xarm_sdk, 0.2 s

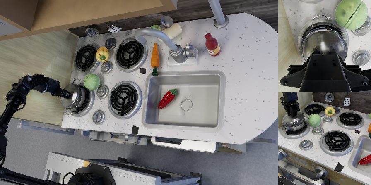R 290 177 153, 0 -2 -100, -10 -99 2, 16. Camera 180 -492 765, 19 50 -85, 17 -86 -47
arm.set_servo_cartesian([290.1, 177.1, 152.5, 179.1, -0.2, -5.9])
arm.set_gripper_position(272)

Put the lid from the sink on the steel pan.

arm.set_servo_cartesian([290.5, 178.4, 151.2, 179.4, 0.0, -6.0])
arm.set_gripper_position(16)
